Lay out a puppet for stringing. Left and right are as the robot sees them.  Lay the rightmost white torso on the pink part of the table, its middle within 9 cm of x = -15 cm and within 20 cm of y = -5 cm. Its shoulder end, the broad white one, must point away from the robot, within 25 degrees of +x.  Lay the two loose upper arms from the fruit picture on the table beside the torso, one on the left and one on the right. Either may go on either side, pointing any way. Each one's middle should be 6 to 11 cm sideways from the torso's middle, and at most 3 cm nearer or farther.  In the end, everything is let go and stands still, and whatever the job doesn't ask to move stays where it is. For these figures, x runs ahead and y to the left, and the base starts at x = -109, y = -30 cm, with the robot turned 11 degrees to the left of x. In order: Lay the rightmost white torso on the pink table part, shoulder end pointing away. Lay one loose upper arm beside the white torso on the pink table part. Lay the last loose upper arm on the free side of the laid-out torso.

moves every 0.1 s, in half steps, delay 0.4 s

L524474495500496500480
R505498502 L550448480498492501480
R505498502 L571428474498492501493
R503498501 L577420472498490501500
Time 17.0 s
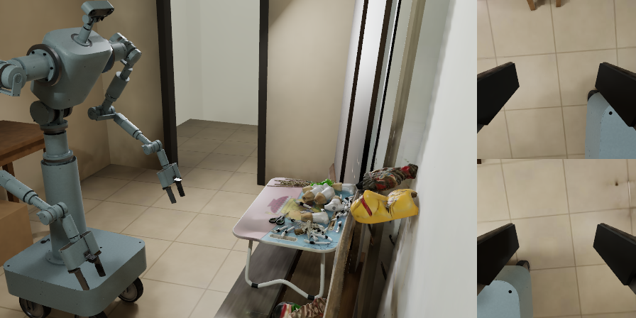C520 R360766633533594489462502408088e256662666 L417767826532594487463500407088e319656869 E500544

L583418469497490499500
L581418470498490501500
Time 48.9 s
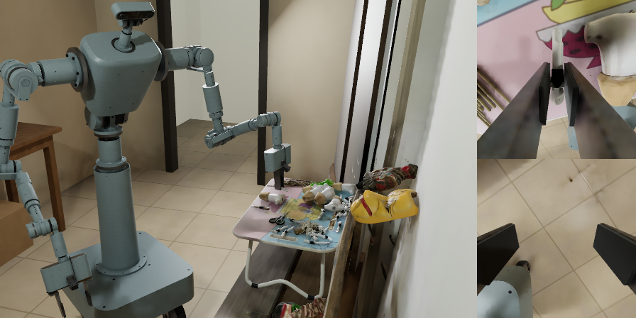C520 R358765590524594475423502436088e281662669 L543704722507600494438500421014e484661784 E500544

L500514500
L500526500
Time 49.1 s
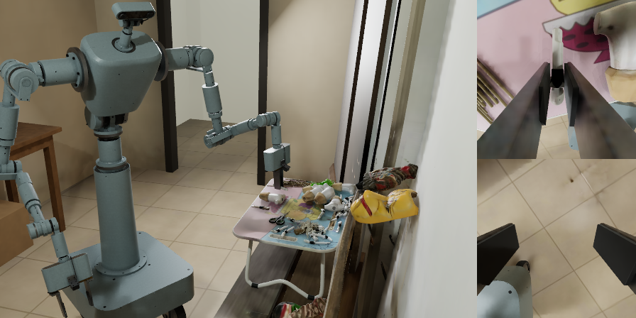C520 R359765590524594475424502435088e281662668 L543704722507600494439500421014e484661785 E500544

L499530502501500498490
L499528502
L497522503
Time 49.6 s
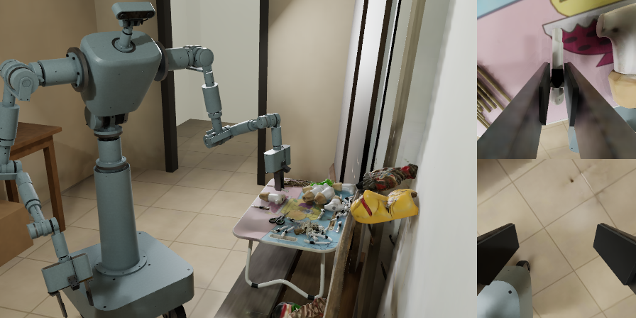C520 R359765590524594475424502435088e281662668 L545708722509599494439501421014e483661786 E500544

L499504502500500500516
L499502502500500500509
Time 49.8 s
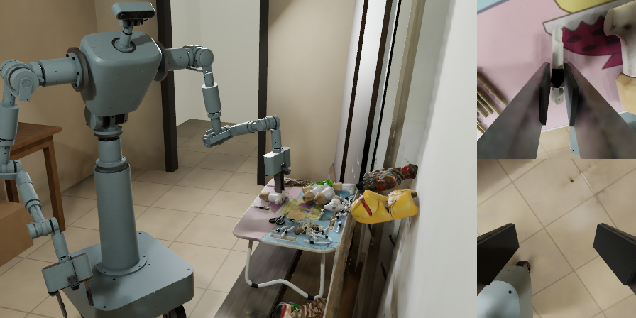C520 R359765590524594475424502435088e281662668 L545710722509599494439501421014e482662787 E500544

hold
hold
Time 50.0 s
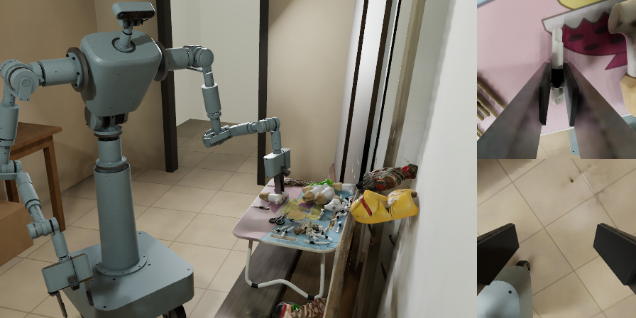C520 R359765590524594475424502435088e281662668 L544711722509599494439501421020e482662787 E500544

hold
L500470500
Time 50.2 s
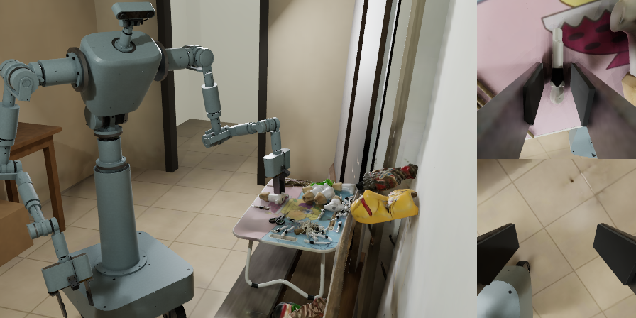C520 R359765590524594475424502435088e281662668 L544711723509599495439501421030e482662788 E500544

L500440500
L498414499498500499521e518496470
L496400502498500499521e520494462
L490398505498500499517
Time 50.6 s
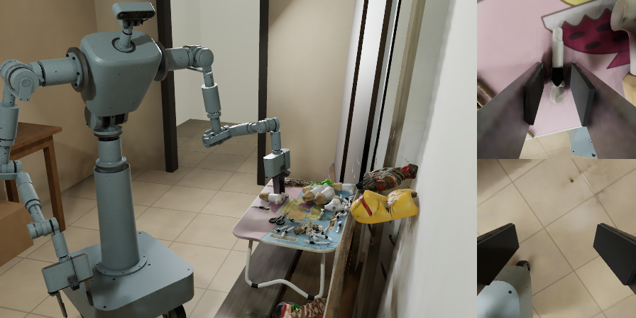C520 R359765590524594475424502435088e281662668 L544709723508600495438502421030e482662787 E500544

L486402507498500499509
L492446503
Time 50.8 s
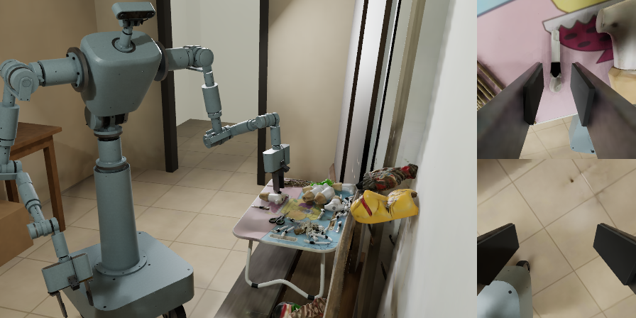C520 R359765590524594475424502435088e281662668 L544701723509599495438502421043e484661784 E500544

L501486498
hold
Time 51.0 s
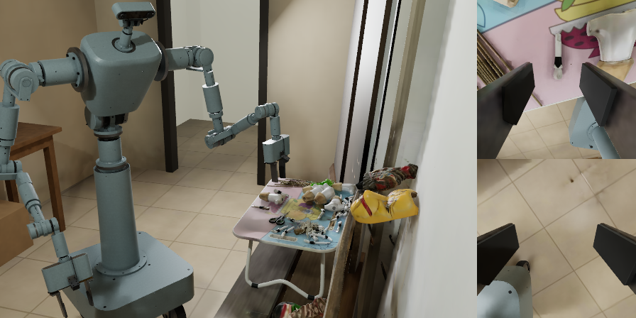C520 R359765590524594475424502435088e281662668 L542690724509599495438502421057e486660781 E500544

hold
hold
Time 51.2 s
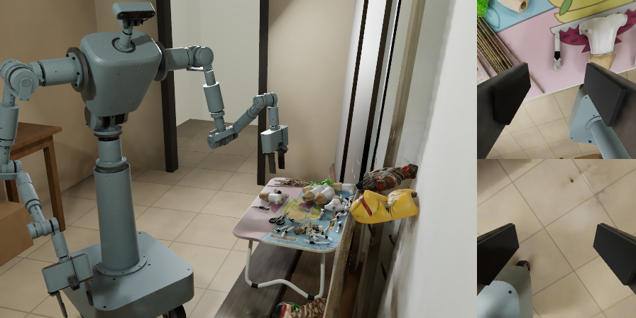C520 R359765590524594475424502435088e281662668 L541682724510599494438501421060e488660779 E500544

hold
hold
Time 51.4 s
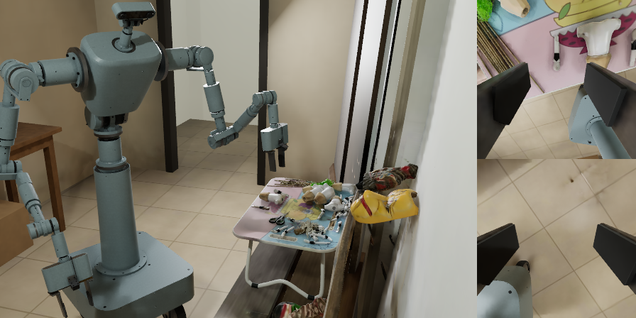C520 R359765590524594475424502435088e281662668 L541682724510599494438501421060e488660779 E500544

hold
hold
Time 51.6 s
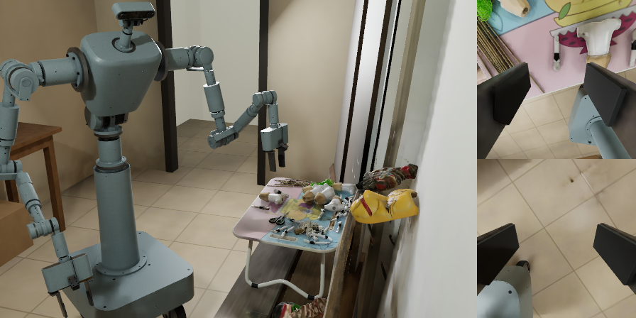C520 R359765590524594475424502435088e281662668 L541682724510599494438501421060e488660779 E500544

hold
hold
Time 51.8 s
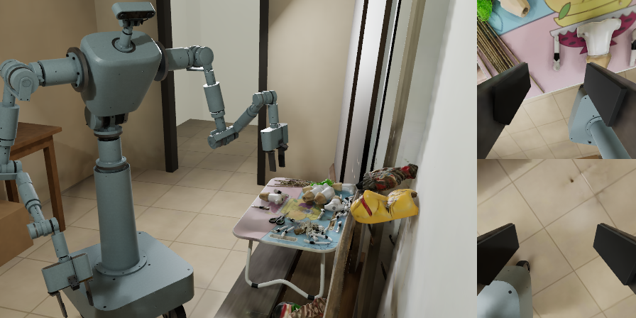C520 R359765590524594475424502435088e281662668 L541682724510599494438501421060e488660779 E500544

hold
hold
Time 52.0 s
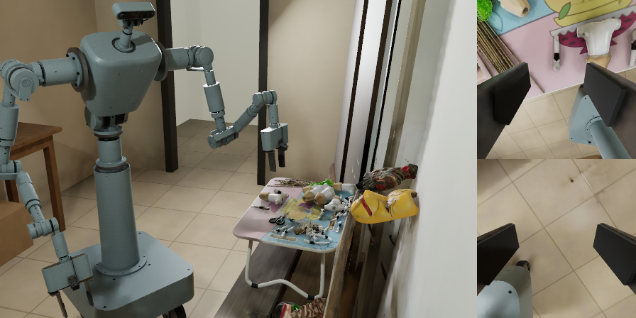C520 R359765590524594475424502435088e281662668 L541682724510599494438501421060e488660779 E500544

hold
hold
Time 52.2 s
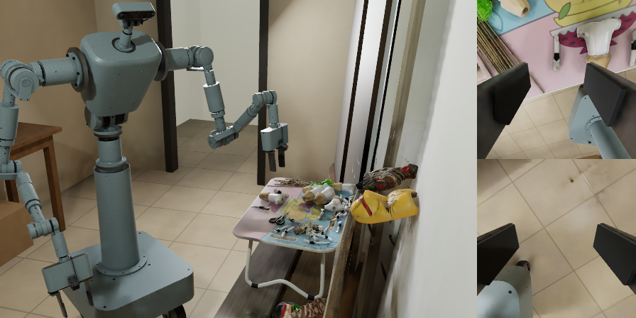C520 R359765590524594475424502435088e281662668 L541682724510599494438501421060e488660779 E500544

done
